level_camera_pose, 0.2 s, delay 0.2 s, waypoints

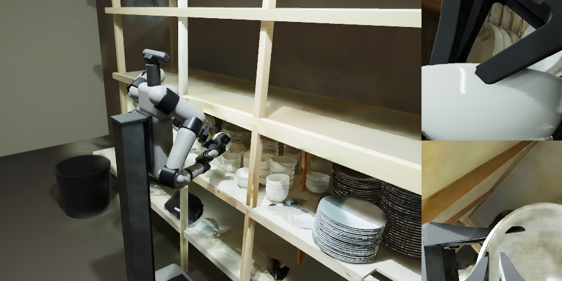R 37 643 1818, 20 -34 92, 76 64 7, 7. L 38 674 1845, 89 34 -30, -42 85 -30, 84. Camera 906, 0 34 94, 100 0 0
R509661705520466592576564507007 L510668711589534470458585470084

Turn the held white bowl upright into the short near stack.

R509660705520465591576565509000 L509669712589533470458585469090
